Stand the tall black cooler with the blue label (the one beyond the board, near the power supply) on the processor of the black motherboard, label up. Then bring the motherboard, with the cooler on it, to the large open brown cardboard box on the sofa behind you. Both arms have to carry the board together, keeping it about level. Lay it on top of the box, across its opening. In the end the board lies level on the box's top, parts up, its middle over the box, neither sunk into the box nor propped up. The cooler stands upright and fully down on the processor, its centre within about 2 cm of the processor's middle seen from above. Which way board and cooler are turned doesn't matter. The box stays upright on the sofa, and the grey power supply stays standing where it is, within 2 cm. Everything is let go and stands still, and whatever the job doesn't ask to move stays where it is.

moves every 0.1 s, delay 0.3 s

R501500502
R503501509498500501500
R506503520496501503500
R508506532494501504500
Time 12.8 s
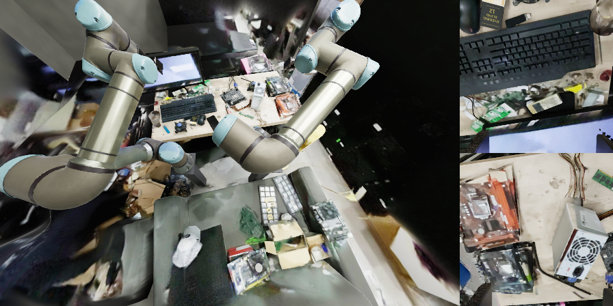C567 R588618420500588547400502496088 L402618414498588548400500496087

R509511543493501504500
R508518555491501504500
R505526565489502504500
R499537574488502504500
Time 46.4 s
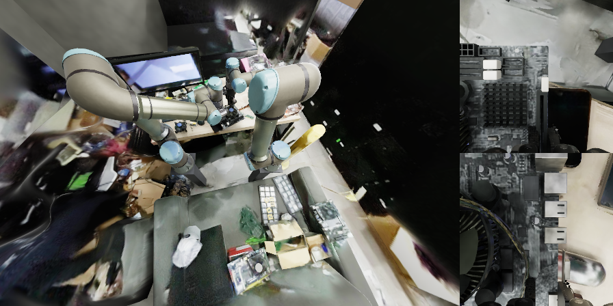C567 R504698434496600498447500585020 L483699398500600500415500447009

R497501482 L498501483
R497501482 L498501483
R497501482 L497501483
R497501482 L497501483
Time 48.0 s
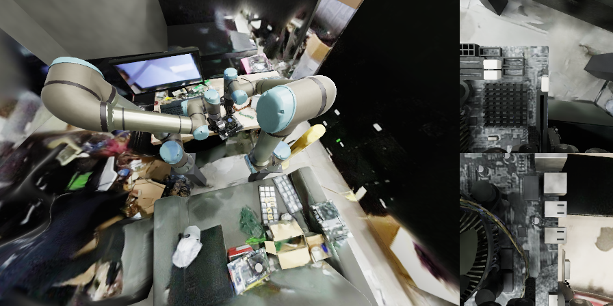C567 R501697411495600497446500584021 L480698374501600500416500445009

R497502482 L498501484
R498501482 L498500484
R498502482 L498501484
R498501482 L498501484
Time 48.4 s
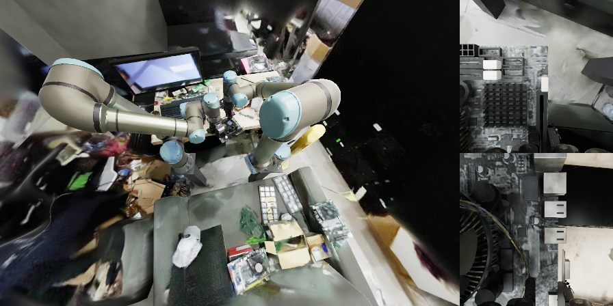C567 R500697405495600498446500584021 L480698368500600500416500445009

R497502482 L497501484500499501490
R498501483 L497501485
R498501483 L497501485
R498501483 L498501485
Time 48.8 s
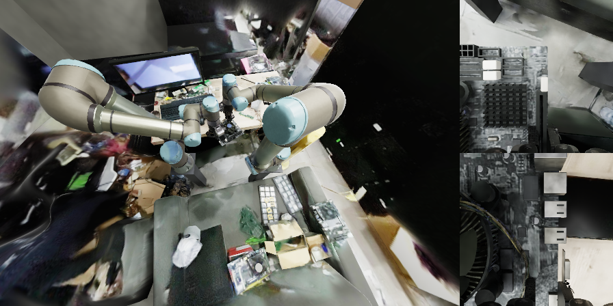C567 R499697399496600498445499584021 L479698363500600500416500445009

R497501482499499500490 L497501484
R497502482 L497501484
R497502482 L497501484
R498502482 L497501484
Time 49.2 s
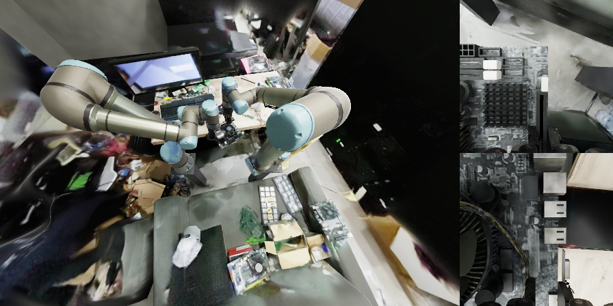C567 R498697394496600498445499584021 L479698357500600500417500445009

R498501482 L498501484
R498501483 L498501485
R498501483 L498501485
R498501483 L497501485500499500490
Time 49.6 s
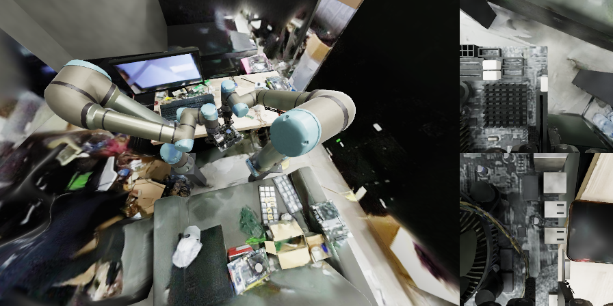C567 R497697388496600497445500583021 L478698351500600500417500445009

R498501482 L498501484
R498502482500499500490 L498501484
R498502482 L498501484
R498501482 L497501484
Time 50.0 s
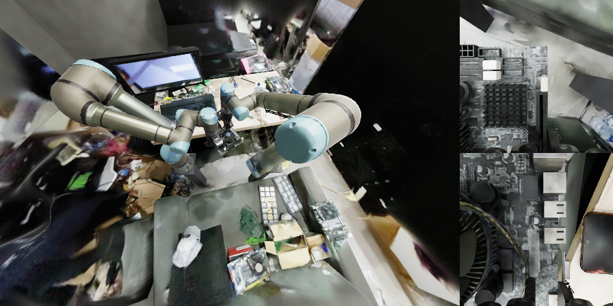C567 R497697382496600497445500583021 L478698345500600500417500444009

R498501482 L497501484
R498501483 L498501485
R498502484 L498502486
R498502483 L498501486
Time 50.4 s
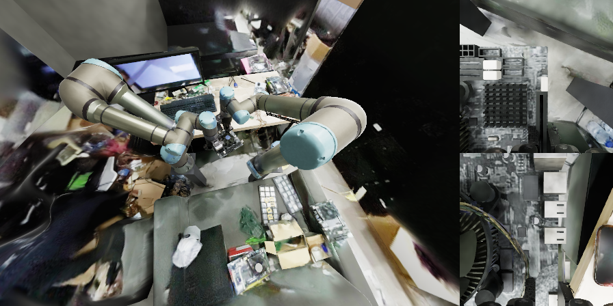C567 R496697376496600498444499583021 L477698339500600499417500444009

R498501482 L497501485
R498501482 L498501484
R498501482499499500490 L498501484501499500490
R498502482 L498501485
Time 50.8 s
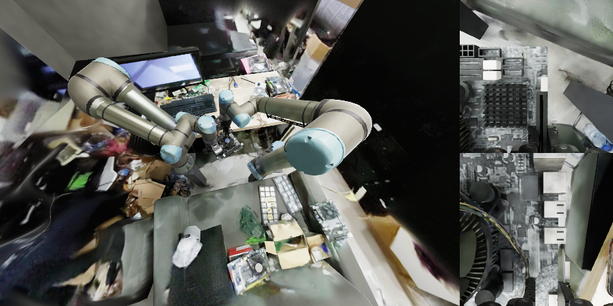C567 R495697371496600498444499583021 L476698333500600499417500444009

R498501483 L498501485
R498502484 L498502486
R498501483 L498502486
R498501483 L498501486
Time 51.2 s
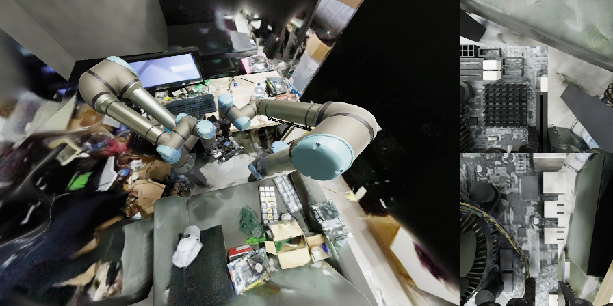C567 R494697365496600497443500582021 L476697327500600500418500443010

R499501482 L498501485
R499502482 L498501485
R499502482 L498501485
R499501483500499500490 L499501485
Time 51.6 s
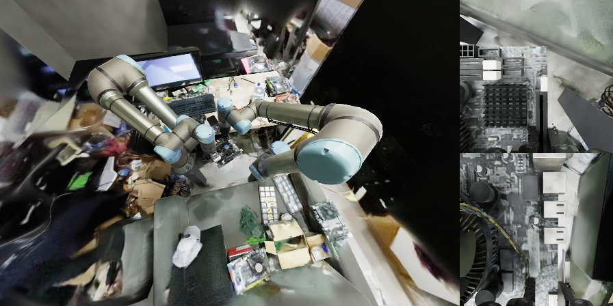C567 R494697359496600497443500582021 L475698322500600500418500443010

R499501482 L499501484500499500490
R499501484 L499501486
R500502483 L499501486
R501502483 L500501486
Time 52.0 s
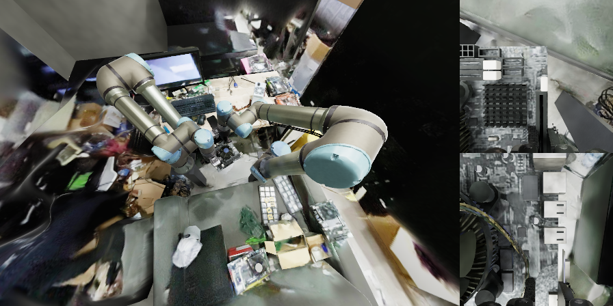C567 R493697353495600498443499582021 L475698316500600500418500443010

R501502482 L501501484
R501502482 L501501484
R501502482 L501501484
R501501482499499500490 L501501484
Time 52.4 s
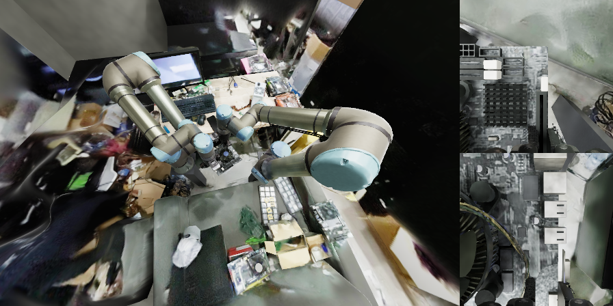C567 R493697347495600498443499582021 L474698310500600499418500442010

R501501483 L501501485
R501501484 L501501486
R502501484 L502501486501499500490
R503501483 L503500485
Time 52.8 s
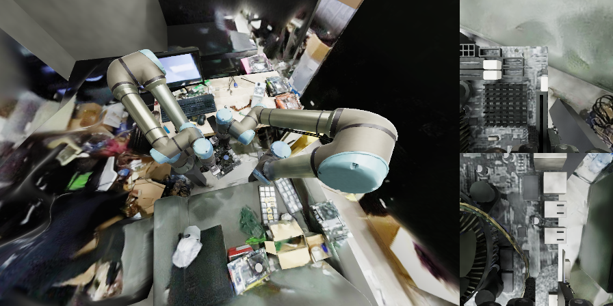C567 R493697341495600497442499582021 L475698304500600499418500442010

R503502483 L504500485
R503502483 L504501485
R503502483 L504501485
R503501482 L504501484
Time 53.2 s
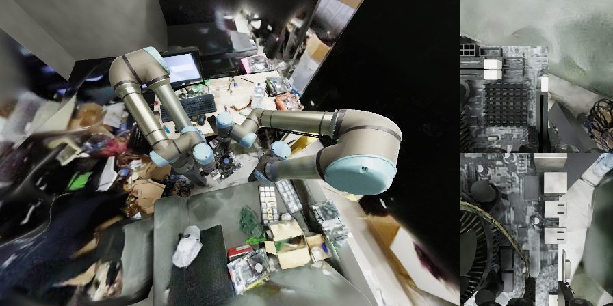C567 R494697336495600497442500581021 L475698299500600500419500442009

R503501483500499500490 L503500485
R503501484 L504501486
R504501484 L504501486
R505502484 L506502486
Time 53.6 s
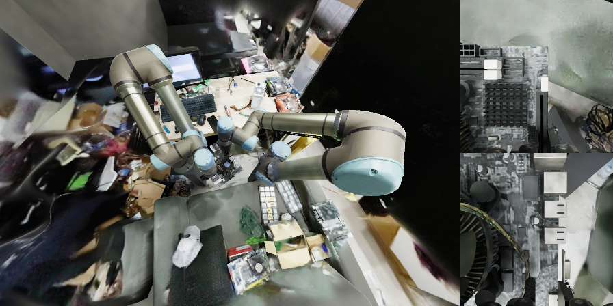C567 R495697330495600497442500581021 L476698293500600499419500442010

R505502483 L506501485501499500490
R505502484 L506501486
R505502484 L506501486
R506502484 L506502486
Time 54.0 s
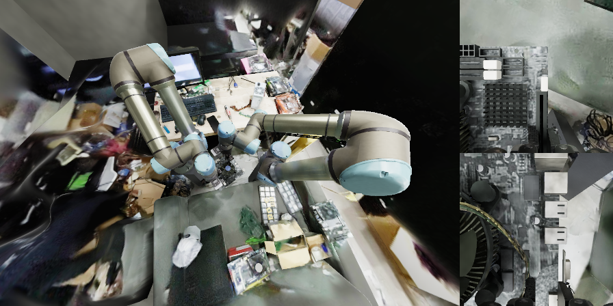C567 R496697325495600497441499581020 L478698287500600500419500442010

R506502483 L506502485
R505502484 L505502486
R506503485500499499490 L506502487
R507503486 L507502487
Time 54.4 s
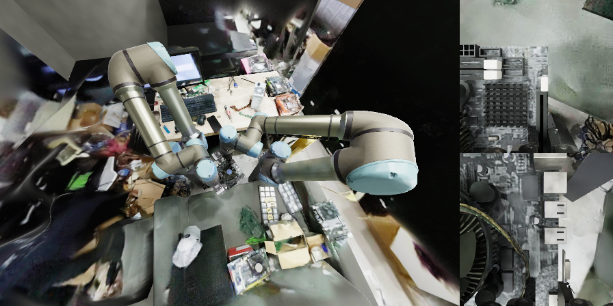C567 R498697319495600497441499581021 L480698281500600500419500441010

R508503485 L508503487
R508503485 L508503487
R508504485 L508503487500499500490
R507503484 L508503486
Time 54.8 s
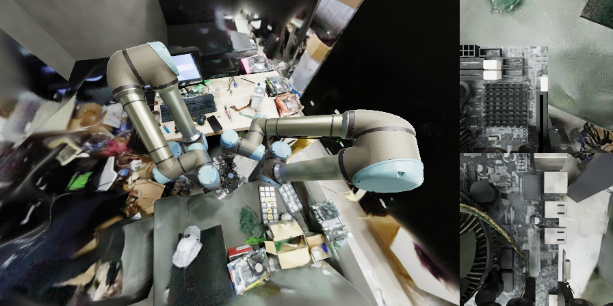C567 R500698314496600497441500581021 L482698276500600500419500441010

R507503484 L508503486
R507503486 L507503487
R508504487499499500490 L508503489
R508504487 L509504489
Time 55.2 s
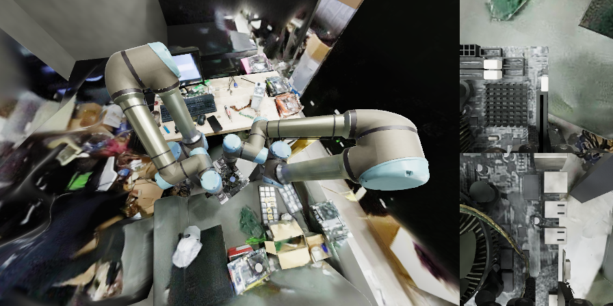C567 R502699308496600497441500580021 L485699271500600499420499440010

R509504486 L510504488
R509504485 L510504487
R509504486 L510504488
R509504486 L510504488
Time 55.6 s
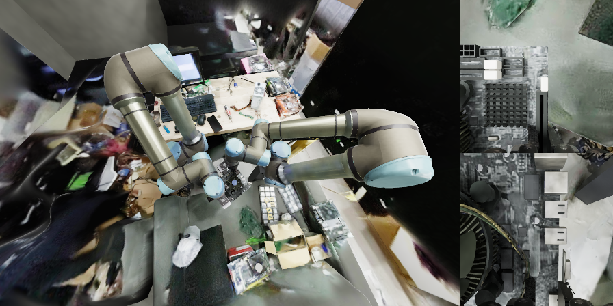C567 R505700304496600497440500580021 L487700266500600499420499440010

R509504486 L510504488501499500490
R508503487 L509504489
R509504488 L510504490
R510504489 L511505490
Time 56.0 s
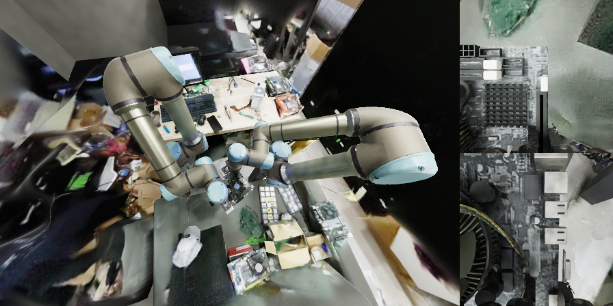C567 R508701299496600497440500580021 L491701261500600499420499440010

R511505488500499500490 L512505490
R511505488 L511505490
R510505488 L511505489
R511505488 L511505489
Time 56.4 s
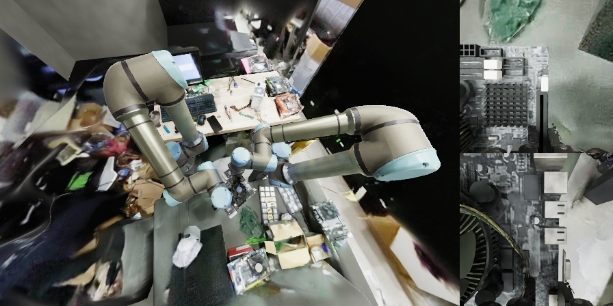C567 R512702294496600497440500580021 L494702257500600500420499440010

R511505488 L512505489
R510504489 L511505490500499500490
R510505489 L511505491
R511505490 L512505491
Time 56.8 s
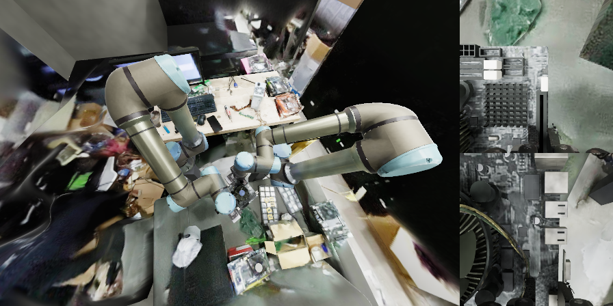C567 R515703290496600497439500579020 L498703252500600500420500440010

R512505489 L513506491
R512505489 L513506491
R511505489500499500490 L512506491
R511505490 L512506491
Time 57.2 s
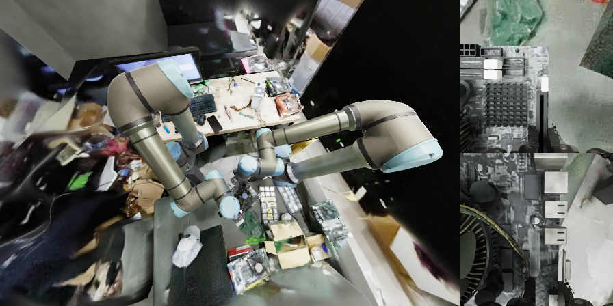C567 R519705286496600497439500579021 L502705248499600499421499439010

R512506490 L513506491
R511505490 L512506492
R511506490 L512506492
R511506490 L512506492501499500490
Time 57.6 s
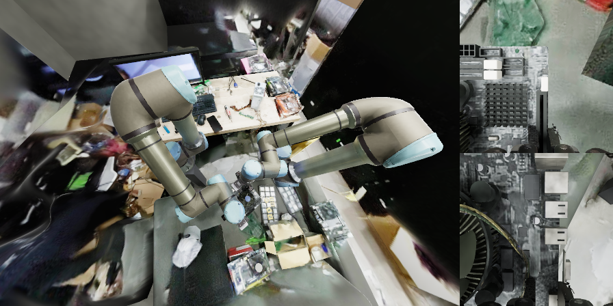C567 R523706282496600497439500579021 L506706244500600499421499439010

R511506490 L512507491
R512506490 L513506491
R512506490 L513507491
R512506490 L513507491
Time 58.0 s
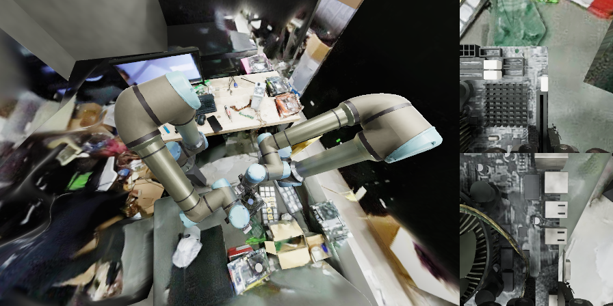C567 R527708279496600497438500579021 L510708241499600499421499439010

R511506490500499500490 L512507491
R510506490 L511506492
R511506490 L511506492
R512506490 L512506492
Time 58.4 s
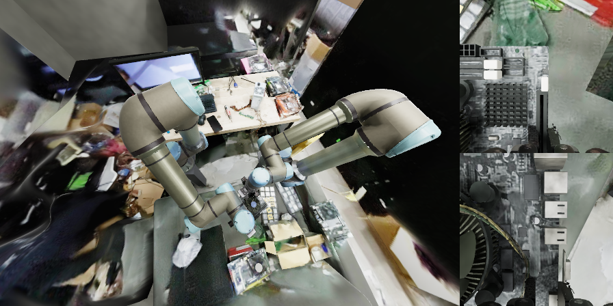C567 R531710275496600497438500579021 L515710237499600500421499438010

R512507490 L513507492501499499490
R512507490 L513507492
R512507490 L513507492
R512506490 L513507492
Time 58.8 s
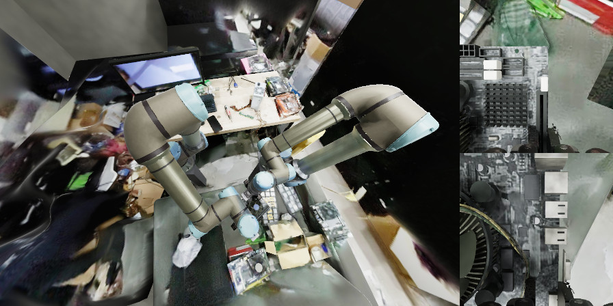C567 R535711271496600496438500578021 L519711233500600499421499438010

R512507491 L513508492
R511506491 L512507493
R510506491 L512507492
R510506491 L511507492
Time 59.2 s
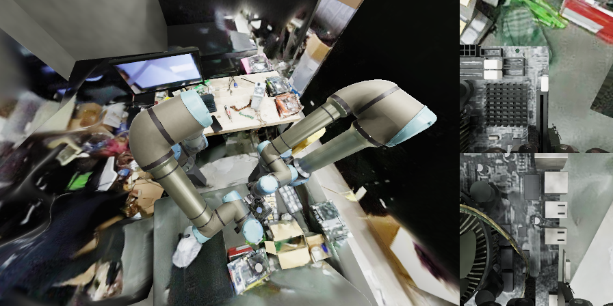C567 R539713268496600496438500578020 L523713229500600500422500438010

R511507490500499500490 L512507492500499500490
R511507490 L512507492
R512507490 L513507492
R512506490 L513508492
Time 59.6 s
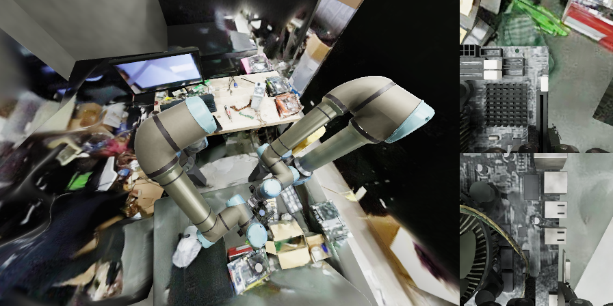C567 R543715264496600496438500578021 L527715226500600500422500438010

R512506491 L513508492
R510506491 L511508493
R510506491 L511508492
R510506490 L511508492
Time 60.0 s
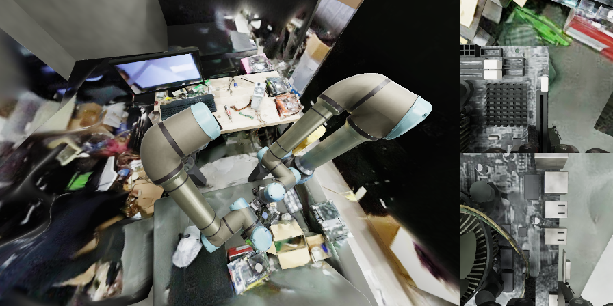C567 R547717260496600496437500578020 L531717222500600499422500437010

R511506490 L512507491
R510506490501499500490 L512507492
R511506490 L512508492501499501490
R511507490 L512508492
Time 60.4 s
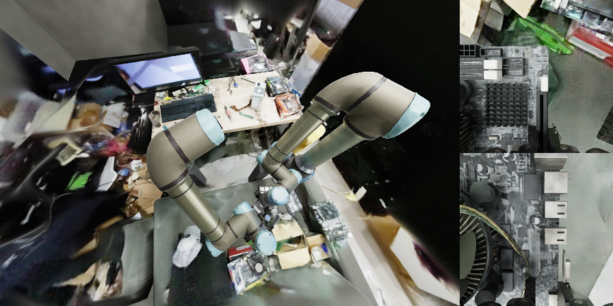C567 R551719257496600496437501578020 L535719219500600499422500437010

R511507490 L512508492
R509506491 L511507492
R510506491 L511507492
R510506490 L511508492
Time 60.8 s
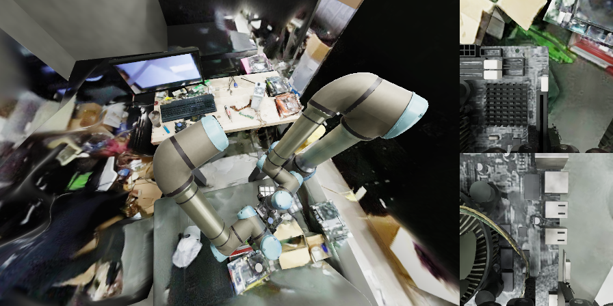C567 R556721253496600497436500577020 L540721215500600500423499436010

R511506490 L512508492
R511506490 L512508492
R511506490 L512508492
R510507490500499500490 L512508491501499500490
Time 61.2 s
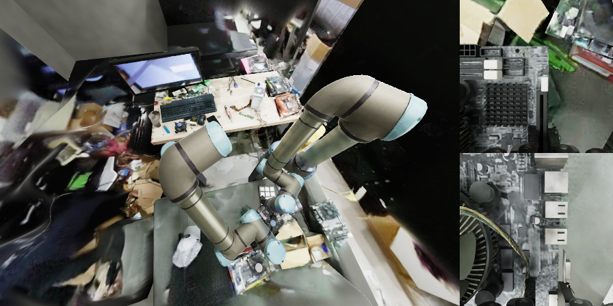C567 R559724250496600497436500577020 L544723211500600500423499436010

R510507490 L512508492
R509506491 L511508493
R511506491 L511508493
R511506491 L512508493
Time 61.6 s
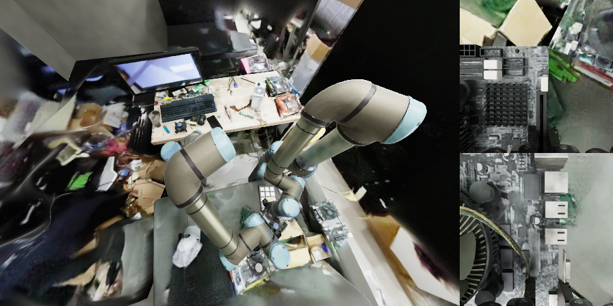C567 R563726246496600497436500577020 L548725208500600500423500436010

R511506490 L512508492
R511506490 L512508492
R510506490 L512508491
R510507490 L512508491
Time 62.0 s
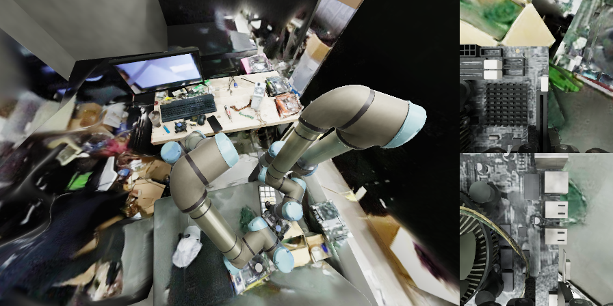C567 R567728243497600497436500577020 L552727204500600500423500436010

R510507490 L512508492500499500490
R510506491500499501490 L511508493
R510506491 L511508493
R510506491 L511509492
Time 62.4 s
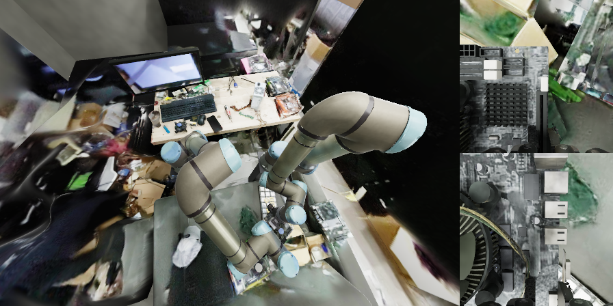C567 R571730239497600497436500576021 L556729200500600500423500436010

R510507490 L511509492
R511508490 L512509492
R511508490 L512509492
R511508491 L512509492
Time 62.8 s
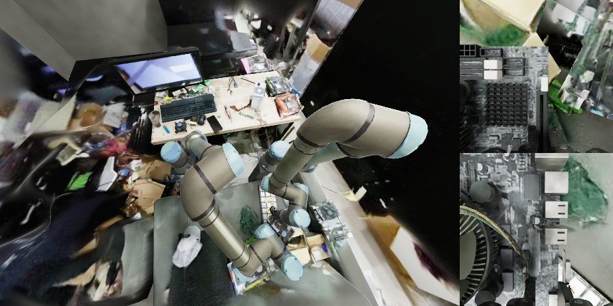C567 R575731235496600497435500576020 L560731197500600499424499435010

R510507491 L512509492
R509507491 L511509493
R509507491 L511509493
R509508491 L511510493501499500490
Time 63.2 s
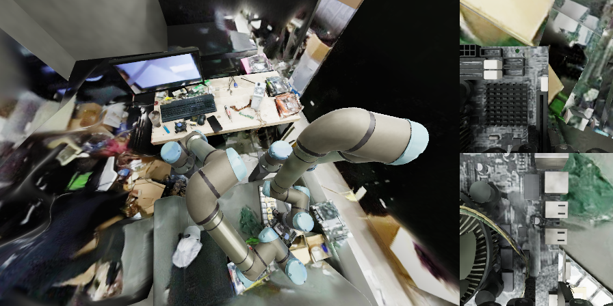C567 R579734232496600496435500576020 L564733193500600499424499435010

R510508491 L512510492
R510509491 L512510493
R510508491500499500490 L511510493
R510509491 L511510493
